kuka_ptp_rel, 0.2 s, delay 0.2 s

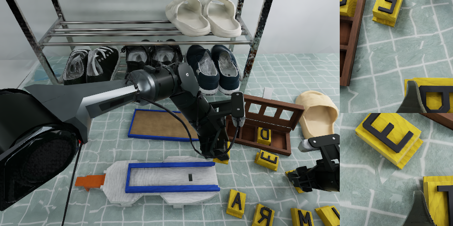R joints -8 80 -19 73 13 -88, 255 -301 31, 49 9 -87, 18 -98 0, 47. L joints -38 117 -94 -39 58 77, 292 -96 103, -13 -55 -83, -98 21 2, 47. Camera 2 35 527, 69 0 -72, -1 -100 0

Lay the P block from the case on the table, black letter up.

R: GRIP(48.1)
L: PTP_REL {A1 -1.21, A2 1.66, A3 -1.16, A4 -0.54, A5 -0.92, A6 0.03}
L: GRIP(30.1)
